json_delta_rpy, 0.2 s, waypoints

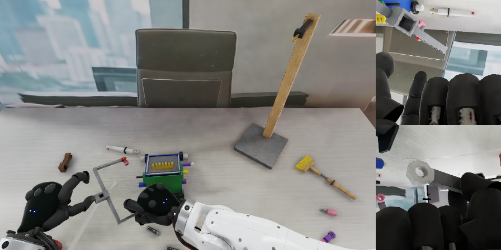R 339 127 83, -24 73 -64, -83 -50 -26, 3, tips -8 -142 185, -3 -149 183, -19 -117 104, -8 -115 99, 5 -116 88. L 370 229 167, 51 -68 -54, 86 39 33, 31, tips -21 135 200, -15 169 194, -13 122 113, 1 121 103, 13 122 90. Camera 90 -16 695, 69 -1 -73, -2 -100 0

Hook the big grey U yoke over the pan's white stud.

{"right": {"position": {"x": 0.1, "y": -0.1, "z": -0.2}, "rotation": {"roll": -0.1, "pitch": 0.0, "yaw": 0.1}, "grip": 0.00, "thumb": {"thumb_x": -0.2, "thumb_y": 0.2, "thumb_z": 0.2}, "index": {"index_x": -0.1, "index_y": -0.3, "index_z": 0.2}, "ring": {"ring_x": -0.1, "ring_y": -0.1, "ring_z": -0.1}}, "left": {"position": {"x": -2.7, "y": -0.7, "z": -5.7}, "rotation": {"roll": -2.4, "pitch": 0.5, "yaw": 1.9}, "grip": 0.37, "thumb": {"thumb_x": 0.7, "thumb_y": 0.7, "thumb_z": -0.3}, "index": {"index_x": 0.5, "index_y": -0.7, "index_z": -0.4}}}
